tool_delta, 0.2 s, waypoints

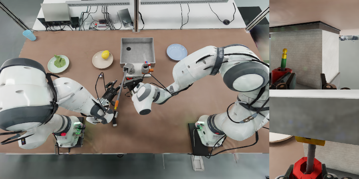R -46 805 395, -29 47 83, 95 1 32, 43. L -136 816 367, 48 11 87, -88 0 48, 40. Camera 937, -1 94 35, 100 1 0

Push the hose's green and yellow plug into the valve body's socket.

R511512490499501499460 L500499500501500500499
